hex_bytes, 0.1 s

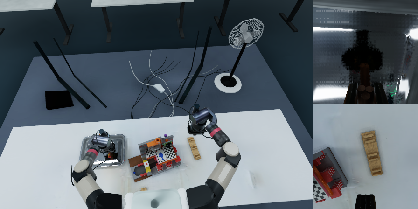R 251 1189 580, 0 100 -1, 100 0 0, 0. L -394 1378 536, 0 99 11, 99 -2 14, 21. Camera 1426, -1 82 57, 100 2 0

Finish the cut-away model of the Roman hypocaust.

800800800800800800FFF7C98587F37F17E476AFFF
